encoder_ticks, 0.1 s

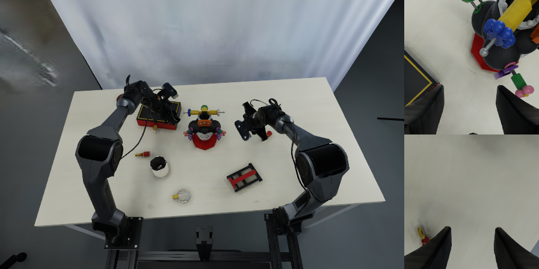R joints 14 95 -58 1 33 -104, 368 -211 137, 42 8 -90, 81 42 41, 39. L joints -13 111 -90 -29 61 53, 406 99 172, 18 -46 -87, -84 -53 11, 47. Camera -161 4 934, 53 -2 -85, -5 -100 -1
2212,3125,1390,2057,2421,868,39,1901,3307,1029,1721,2738,2651,47

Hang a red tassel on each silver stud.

2186,3161,1398,1960,2447,861,39,1916,3304,1046,1721,2733,2574,48
